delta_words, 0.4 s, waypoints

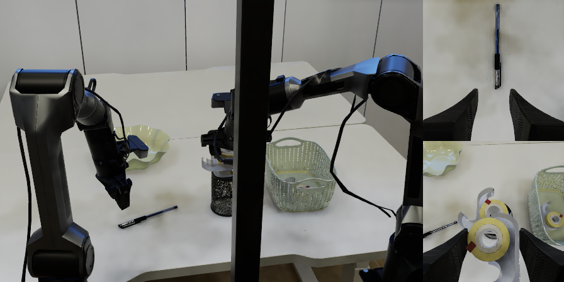R 44 550 1004, -9 77 63, 99 1 14, 61. L -204 660 982, 14 98 10, 52 1 -86, 39. Camera 737, 0 47 89, 100 0 0

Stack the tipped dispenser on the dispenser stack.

R down 7 away 43 ccw 5 close 11 L right 0 tipaway 0 close 1
